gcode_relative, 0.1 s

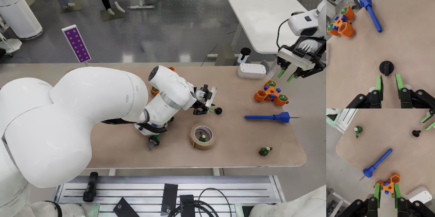R 418 -418 284, 0 0 -100, 74 67 0, 28. L 448 -214 51, 0 -76 -65, -87 32 -37, 28. Camera -10 -1 721, 56 2 -83, 0 -100 -2

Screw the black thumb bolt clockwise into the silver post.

T1 G91 G1 X0.0 Y0.0 Z0.0 A0.0 B0.0 C0.0 S28.4
T2 G91 G1 X-0.5 Y-4.5 Z-3.2 A1.9 B-2.4 C-0.1 S28.6
